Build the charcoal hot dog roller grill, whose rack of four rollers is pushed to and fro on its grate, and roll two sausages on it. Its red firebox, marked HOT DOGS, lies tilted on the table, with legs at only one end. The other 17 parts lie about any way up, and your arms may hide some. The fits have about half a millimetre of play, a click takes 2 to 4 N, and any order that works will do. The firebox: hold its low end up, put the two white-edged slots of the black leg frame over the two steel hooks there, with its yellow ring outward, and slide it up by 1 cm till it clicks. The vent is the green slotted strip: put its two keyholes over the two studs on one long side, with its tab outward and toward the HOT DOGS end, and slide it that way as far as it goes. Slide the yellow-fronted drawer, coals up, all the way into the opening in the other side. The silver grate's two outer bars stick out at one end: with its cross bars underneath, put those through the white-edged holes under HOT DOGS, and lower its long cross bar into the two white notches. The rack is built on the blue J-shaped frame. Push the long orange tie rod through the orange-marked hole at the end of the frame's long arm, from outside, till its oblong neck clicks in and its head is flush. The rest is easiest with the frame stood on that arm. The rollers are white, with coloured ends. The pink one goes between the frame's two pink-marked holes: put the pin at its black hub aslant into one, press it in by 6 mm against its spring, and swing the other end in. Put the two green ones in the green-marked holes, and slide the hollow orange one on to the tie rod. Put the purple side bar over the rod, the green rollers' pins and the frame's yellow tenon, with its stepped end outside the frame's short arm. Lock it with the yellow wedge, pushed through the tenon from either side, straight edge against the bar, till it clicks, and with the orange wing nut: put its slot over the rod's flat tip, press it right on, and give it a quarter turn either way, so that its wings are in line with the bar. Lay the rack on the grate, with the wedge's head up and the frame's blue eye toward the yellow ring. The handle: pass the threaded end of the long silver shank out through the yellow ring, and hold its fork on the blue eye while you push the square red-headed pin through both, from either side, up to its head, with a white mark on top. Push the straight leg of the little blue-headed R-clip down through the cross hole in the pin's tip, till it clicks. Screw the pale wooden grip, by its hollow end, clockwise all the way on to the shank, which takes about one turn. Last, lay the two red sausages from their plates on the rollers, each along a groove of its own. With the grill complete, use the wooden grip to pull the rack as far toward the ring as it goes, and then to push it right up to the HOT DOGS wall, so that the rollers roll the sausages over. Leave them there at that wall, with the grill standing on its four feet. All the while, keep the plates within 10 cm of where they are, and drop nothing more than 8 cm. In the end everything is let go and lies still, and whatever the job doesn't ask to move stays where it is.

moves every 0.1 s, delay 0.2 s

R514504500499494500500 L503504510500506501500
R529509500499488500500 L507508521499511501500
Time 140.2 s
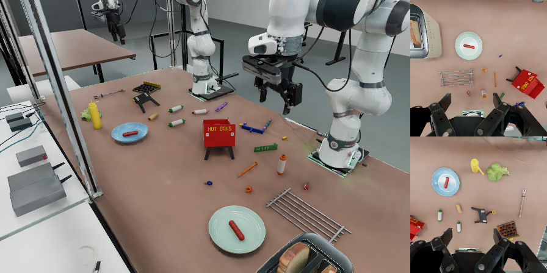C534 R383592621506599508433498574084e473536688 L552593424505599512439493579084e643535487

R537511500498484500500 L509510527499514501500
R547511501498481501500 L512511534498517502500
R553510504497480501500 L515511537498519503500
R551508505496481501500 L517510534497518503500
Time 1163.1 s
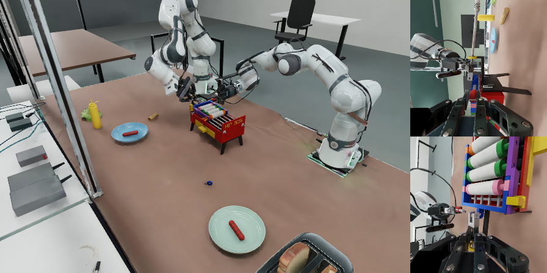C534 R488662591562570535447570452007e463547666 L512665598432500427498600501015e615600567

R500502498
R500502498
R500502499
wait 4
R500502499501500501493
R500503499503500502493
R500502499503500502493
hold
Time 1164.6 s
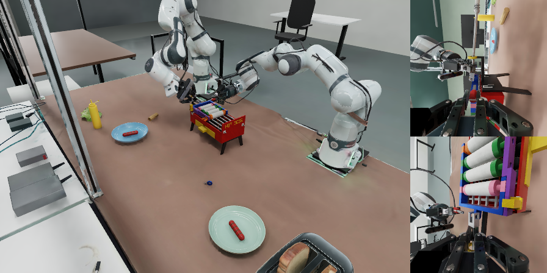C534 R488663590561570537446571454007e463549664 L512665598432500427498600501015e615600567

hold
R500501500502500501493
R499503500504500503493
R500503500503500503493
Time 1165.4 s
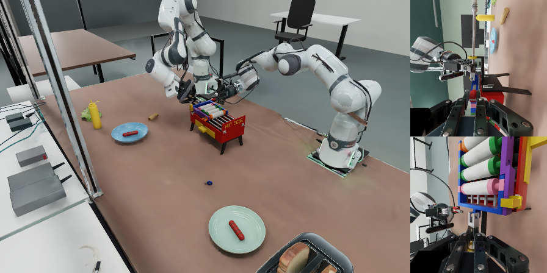C534 R488664591559570540444571457007e463549663 L512665598432500427498600501015e615600567

R499502500502500501493
R500503500504500503493
R500503499504500502493
R501502498
R501501499
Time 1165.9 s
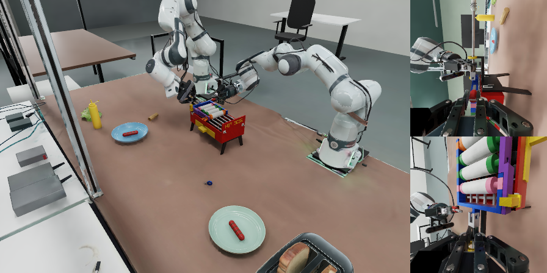C534 R488664591558571541443571458007e463549663 L512665598432500427498600501015e615600567

hold
hold
hold
R500501500502500501493
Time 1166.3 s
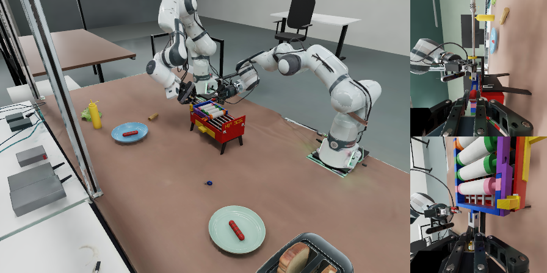C534 R488664591557570542443571459007e462550662 L512665598432500427498600501015e615600567

R500502500503500503493
R500502499503500502493
R501502499
hold
hold
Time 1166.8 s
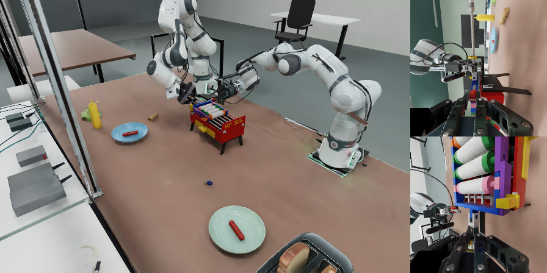C534 R488665591556570544441571461007e462551661 L512665598432500427498600501015e615600567

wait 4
L495499496501499500490
L491499493
L487499489501498501490
L484500488
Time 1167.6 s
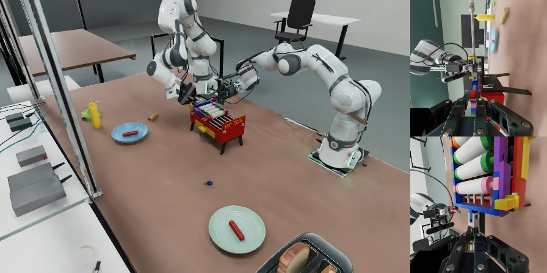C534 R488665591556570544441571462007e462551661 L512665598432500427498600501015e615600567

L487502491
L487502493502499500490
L489502496
L490501497
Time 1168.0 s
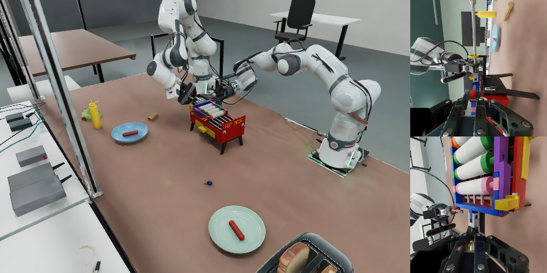C534 R488665591556570544441571462007e462551660 L508664594433499425498600501015e614600566

L490501497
L489501497502500501490
L491501498
L491502499
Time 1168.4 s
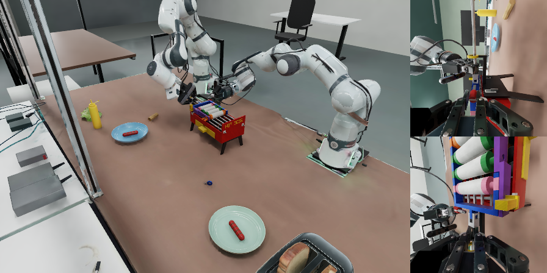C534 R488665591556570544441571462007e462551660 L506664592434500425498600502015e613599565

L491502499
L492502500
L492501500
L494501501
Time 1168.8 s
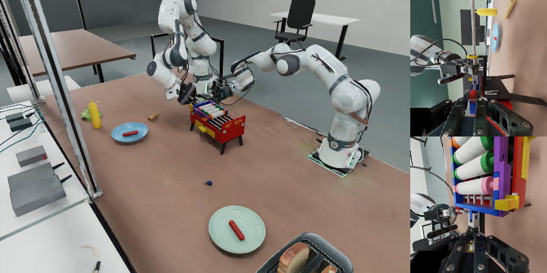C534 R488665591556570544441571462007e462551660 L505664591434500425498600502015e612599565

L495501502
L495501503
L495501503
L495501503
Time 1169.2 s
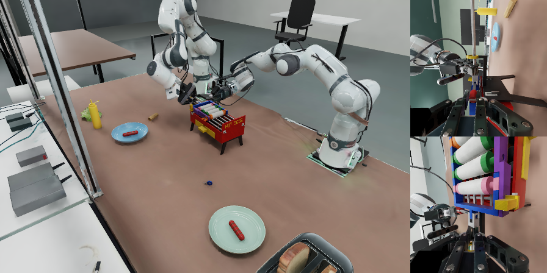C534 R488665591556570544441571462007e462551660 L504664591434501425498600503015e612599564

L495501503
L495501503
L496501503
L497502502
L498502501
L499503501
L500503501
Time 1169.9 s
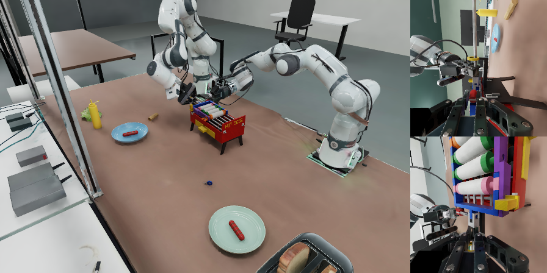C534 R488665591556570544441571462007e462551660 L503664591434501425497600504015e612599564

L500503501
L500503501
L500503501
L500502501
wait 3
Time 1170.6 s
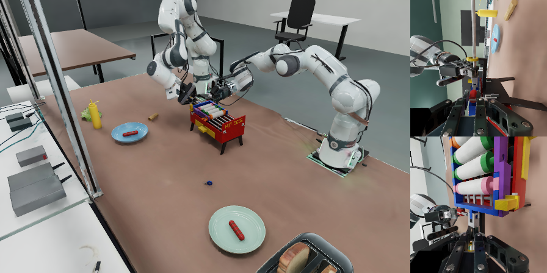C534 R488665591556570544441571462007e462551660 L503664591434501425497600504015e611600564

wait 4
L501499499
L501499498501499500490
L501499498
L501499498
L501500498
L501500498
L502500498
L502500498
L502500498
L502500498
L502500498
L501500498
L501500498
L501501498
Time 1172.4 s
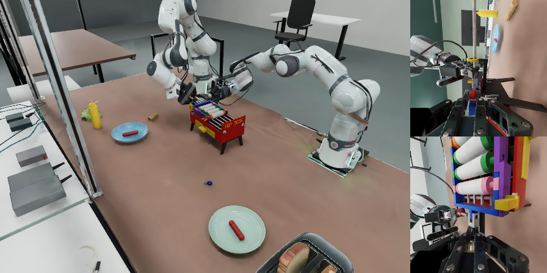C534 R488665591556570544441571462007e462551660 L503664591434501425496600504015e611601564

L501501498
L501501498
L501501498
L501501498
hold
hold
hold
hold
hold
L500500499
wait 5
L498499499
L497499498
L497499498
L498499499
hold
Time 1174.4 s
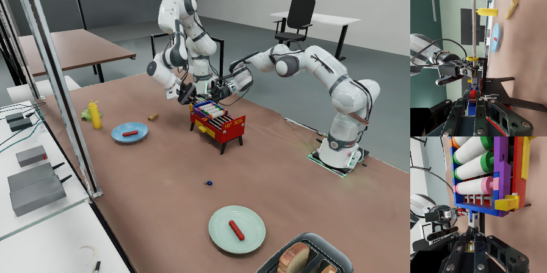C534 R488665591556570544441571462007e462551660 L502664591434501424497600505015e611601564

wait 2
L498501500
L497501500
L497501500
L497501500
L497501500
L497501500
L497501499
L498500499
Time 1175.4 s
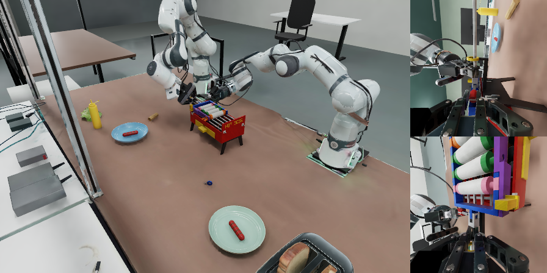C534 R488665591556570544441571462007e462551660 L502664590435502424497600505015e611600564

hold
hold
hold
hold
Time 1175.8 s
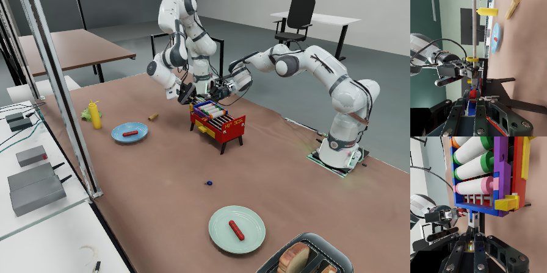C534 R488665591556570544441571462007e462551660 L501664590434502424497600505015e611600564

L498500500
L497500499
L497500499
L497500499
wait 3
L498500499
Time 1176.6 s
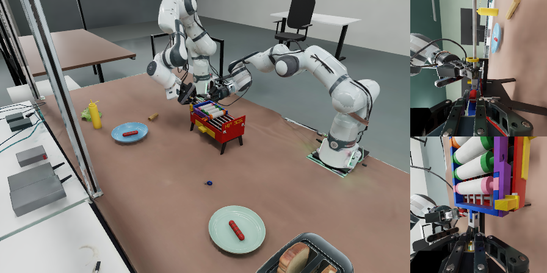C534 R488665591556570544441571462007e462551660 L501664589434502425496600505015e610600564

L497501498
L497501498
L498501499
hold
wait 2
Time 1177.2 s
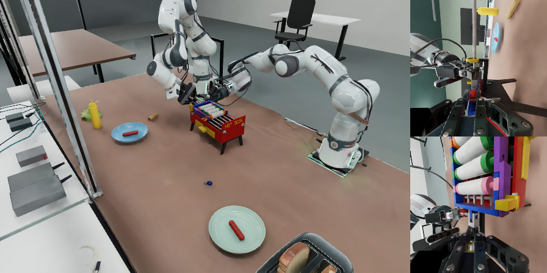C534 R488665591556570544441571462007e462551660 L500664589434502424497600505015e610600563

L498500499
L497500498
L497500498
L497500499
L498500499
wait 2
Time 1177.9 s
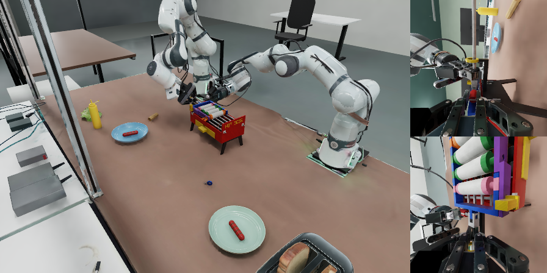C534 R488665591556570544441571462007e462551660 L499664589434502425497600505015e610600563

L497500499
L496500498
L496500498
L496500498
L497500499
L498500499
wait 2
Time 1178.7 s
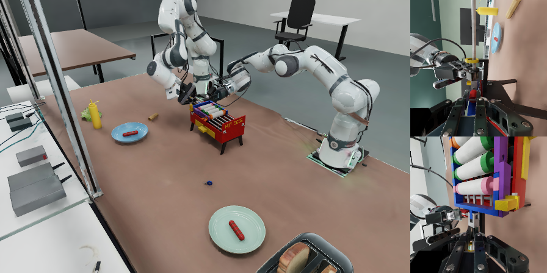C534 R488665591556570544441571462007e462551660 L499664588434502425497600505015e610600563

L497500499
L496500498
L496500498
L496500499
L496500499
L497500499
L497500499
L497500499
L497500499
L497500499
L497500499
L497500499
L497499499
L498499499
L498499499
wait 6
L497499498
L496499497
L496499497
L496499497
R502500500 L496499498
R502500501 L497499498
R502500501 L497499498
R502500501 L497499498
R502500501 L497499498
R502500501 L497499498
R502500501 L498500497
R502500501 L500501497
R502500501 L500500497
R502500501 L500499497
R502500501 L499499498
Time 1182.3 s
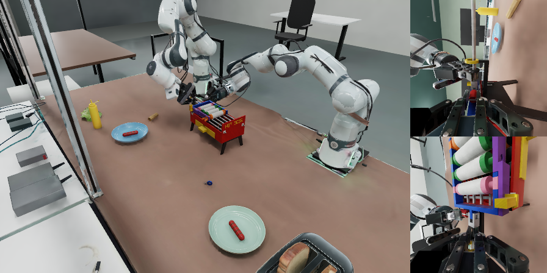C534 R487665590556570544441571462007e462551661 L498664588434501425497600505015e609600563

R502500501 L499499500
R502500501 L499500500
R502500501 L500502500
R502500501 L500501500
R502500501 L500499500
R502500501
R502500501
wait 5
L500499500
L499499499
L499499498
L499500497
L498501498
L497501498
L497500499
L496500499
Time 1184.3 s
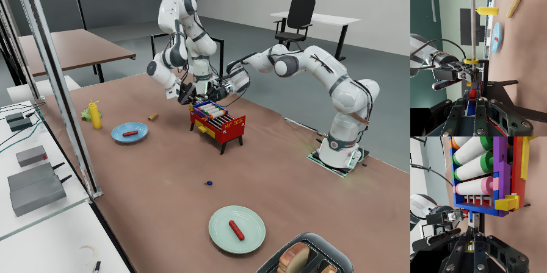C534 R488665590556570544441571462007e462551660 L497665587434501425497600504015e609600563

L497499499
L497498498
L498499498
L498499497
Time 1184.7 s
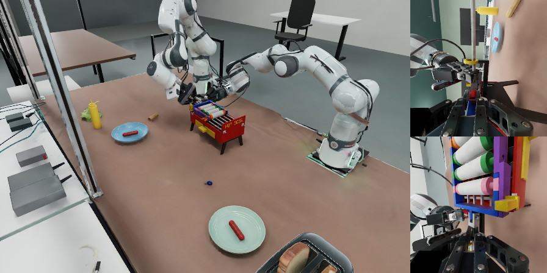C534 R488665590556570544441571462007e462551660 L497665587434502425497600505015e609600562

L498500498
L497501499
L498500499
L498499499
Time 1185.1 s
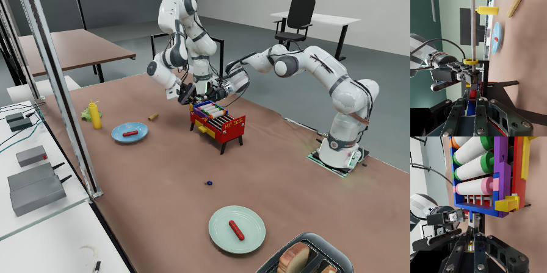C534 R488665591556570544441571462007e462551660 L496665586434502425497600505016e608600562

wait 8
L499499500
L500499500
L500499500500500500514
L500499500500500500507
L500499500500500500507
hold
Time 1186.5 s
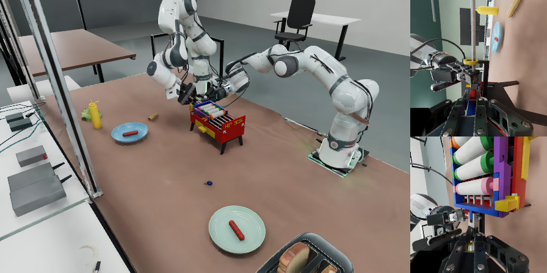C534 R488665591556570545441571462007e462551660 L496665586434502425497600505020e608600562

R498499498 L503499504
R498499498 L505499506
R498499498 L505499506
R498499498 L505499506
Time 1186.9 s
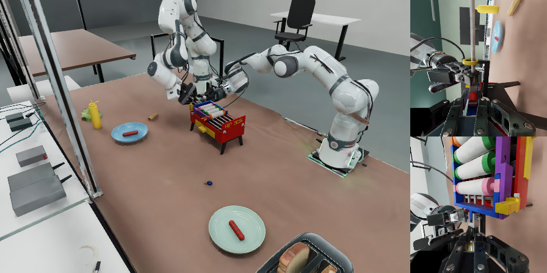C534 R489665591556570545442572462007e462551660 L495665585434502425497600505022e608600562

R498499498 L505499506
R498499498 L505499505
R498499498 L505499505
R498499498 L505499505
R498499498 L505499505
R498499498 L505499505
R498499498 L504499505
R499499498 L504499503
R499499498 L502499501
R499499498 L501499499
R500499498 L501499498
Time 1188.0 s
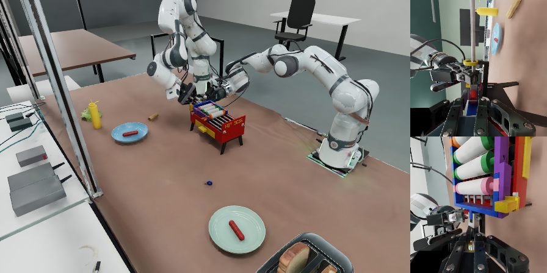C534 R488665591556570545441572462007e462551660 L496665587434502425497600505022e608600562

L501499498
L501499498
L501499498
L501499498
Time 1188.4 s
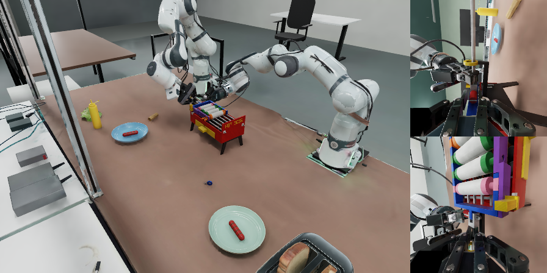C534 R488665591556570544441571462007e462551660 L496665587434502425497600505022e609600562

L501499498
L501499498
L501499498
L501499498
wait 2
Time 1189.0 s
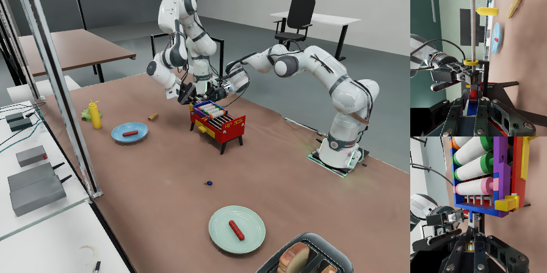C534 R488665591556570544441571462007e462551661 L496665586434502425497600505022e609600562

hold
R500500500500500500515
R500500500500500500515
R500500500500500500515
R500501501500500500505
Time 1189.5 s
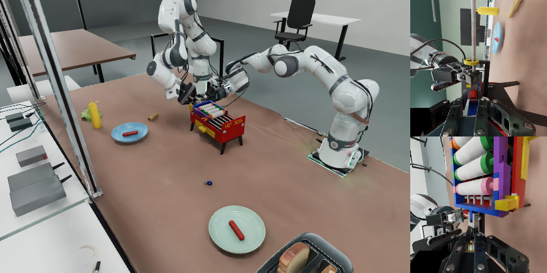C534 R488665590556570544441571462012e462551661 L496664586434501425497600505022e609600562

hold
R500502501
R500502502
R500502502
R500502502
R500502502
R500502502
R500502502
R500502502
R500502502
R500502502
R500502502
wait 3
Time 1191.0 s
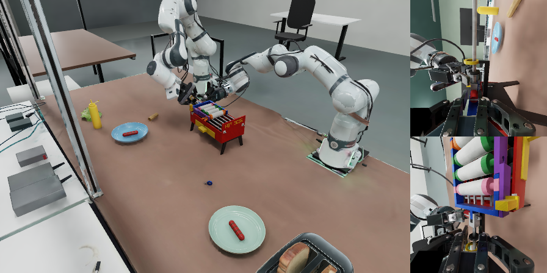C534 R488665590556570544441571462022e462551661 L496664586434502425497600505022e609600562

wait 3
R493491495 L509500507
R486482491 L519500514
R479470492 L524493519
R473460496 L526486522
R472462503 L520473519500501500508
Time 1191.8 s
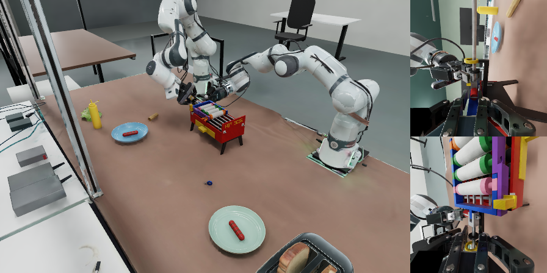C534 R487664590556570544441571462022e462551661 L498664587434502425497600505022e609600563

R473468509 L512462514501500500508
R479477510 L506464507501500499507
R484489511 L502461502
R486498511500497499500 L501460499
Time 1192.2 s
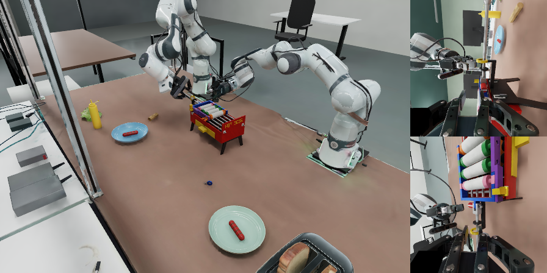C534 R479655590556571543440571463022e462549663 L504657594434501425496600504030e613597565

R487504512501497499500 L501458499
R489504511501497499500 L501469498
R490506511501496499500 L501468498
R491507510500496499500 L502466497
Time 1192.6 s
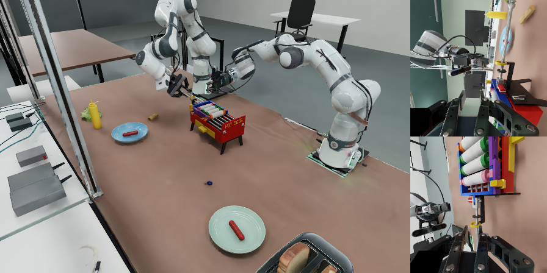C534 R476654592557570542440571463022e462548665 L504644595434502425497600505030e614590563

R490509510500496499500 L502460497
R491508509500496500500 L501469497
R492507507500496500500 L501465496
R493506504500496501500 L502463495
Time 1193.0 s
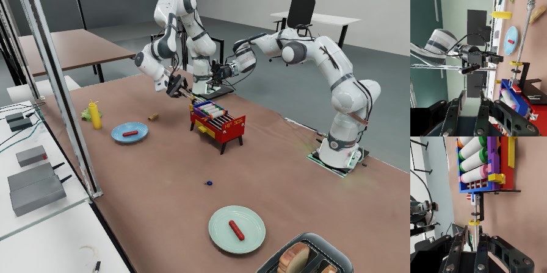C534 R475655593558570543440572464022e462549665 L504633595435502424497600505030e616584562

R493505503500496501500 L502459494
R493505503499496501500 L499458485500500497500
R493505503499496501500 L497460476500498495500
R493505503499496501500 L493476464501496490500
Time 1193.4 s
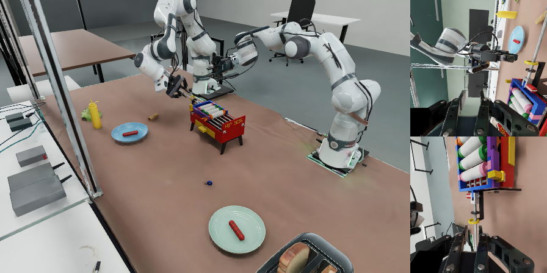C534 R475656594558569543441572464022e462549665 L504621594435503424498600506030e617577559

R493504503499496501500 L489492455502495487500
R493504502500496501500 L488504459503496487500
R495504502 L488514460504497486500
R495503501 L490519461505497485500
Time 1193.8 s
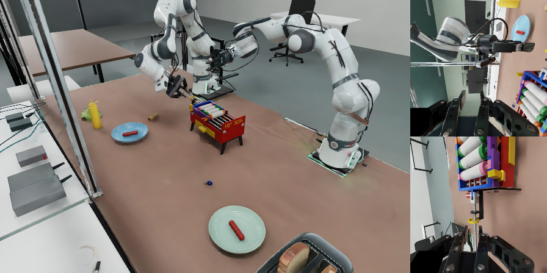C534 R474656594557570543441572463022e462549665 L503613584440509420506600507030e618570554

R496503501 L491521461505496485500
R496503501 L492520460506496484500
R496503501 L493520459507496484500
R496503501 L494519461508497485500
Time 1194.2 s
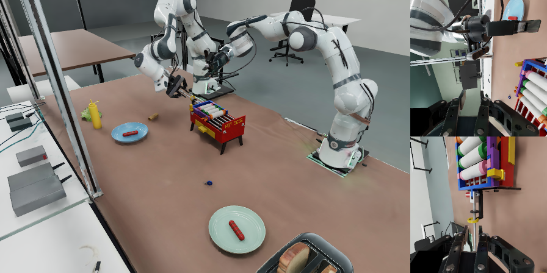C534 R474656595557570544441572463022e462549665 L500617571448520417520597511030e615566548

R496503501 L496518460509497485500
R497503500 L499518459510497485500
R499502499 L500517462510497486500
L502517461511497486500
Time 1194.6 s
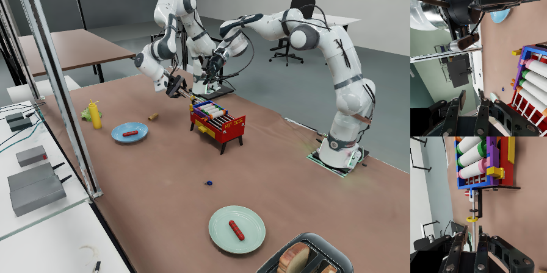C534 R473656595556570544441571462022e462549665 L498623557458534416535592520030e612562541

L503517461512497485500
R500500498 L503515466511498487500
R500500498 L504514464513497487500
R500499498 L506515463514497487500
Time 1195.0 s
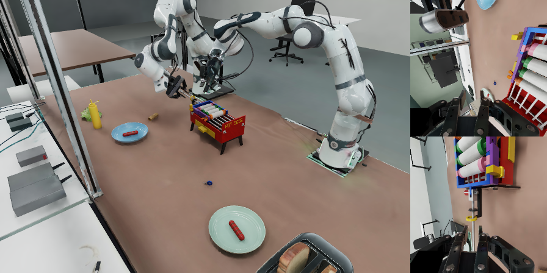C534 R473657595556570545441571462022e461549665 L499628545470548418547583531030e611558534

R500499497 L506513469513498489500
R500498498 L507512467515498490500
R499498498 L509512465516497490500
R499498499 L508509473514498492500
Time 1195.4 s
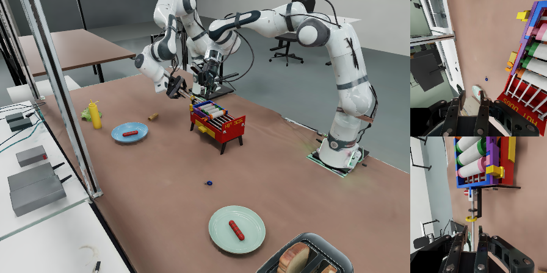C534 R473657595556570545441571462022e461549665 L500632533482562424555571544030e611554527

R499498499 L509508469516498492500
L511508467519498492500
L508506476515499495500
L509503472517498496500
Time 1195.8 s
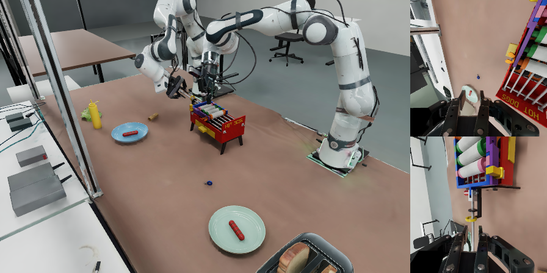C534 R473657595555570545441571462022e461549665 L503635523492575434560557557030e612551519

L510502471519497496500
L511500468523496497500
L510497462524496499500
L509492458525495502500
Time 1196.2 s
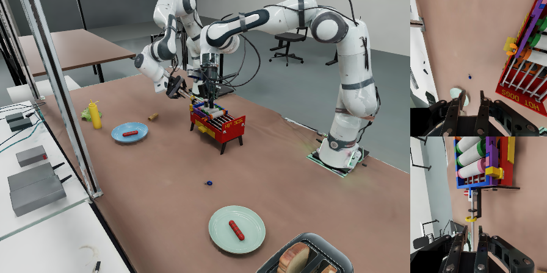C534 R473657595556570545441571461022e461549665 L506637514500586449560540569030e616547512

L509489457525495504500
L508485458524495507500
L507483458522494509500
L506487471515496508500
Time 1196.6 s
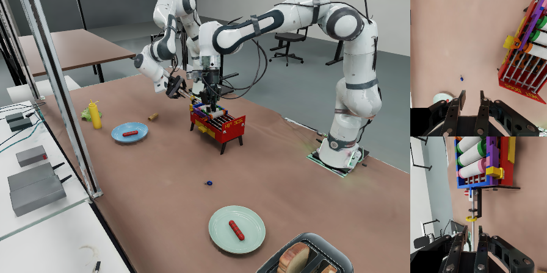C534 R473657595556570545442572462022e461549665 L508635501503597475555519581030e622542504

L505486471513495509500
L503484472513495511500
L501486475511496510500
L503483467510495512500
